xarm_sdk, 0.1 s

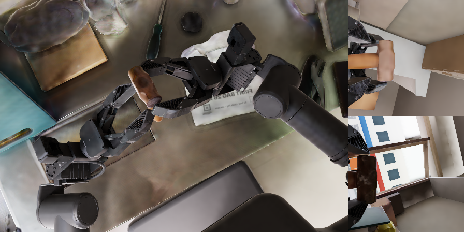R 369 -10 308, 10 89 45, 96 2 -26, 78. L 361 -2 275, 16 -87 47, -96 -3 27, 62. Camera 202 11 944, 15 -8 -99, -46 -89 0
right.set_servo_cartesian([369.1, -10.1, 308.5, -30.5, -58.7, -61.8])
right.set_gripper_position(616)
left.set_servo_cartesian([361.3, -1.7, 274.6, 29.7, -57.0, 66.2])
left.set_gripper_position(488)

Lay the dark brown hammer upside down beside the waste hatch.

right.set_servo_cartesian([368.9, -9.9, 308.6, -30.5, -58.7, -61.8])
right.set_gripper_position(293)
left.set_servo_cartesian([361.2, -7.6, 275.3, 29.8, -57.1, 66.1])
left.set_gripper_position(382)
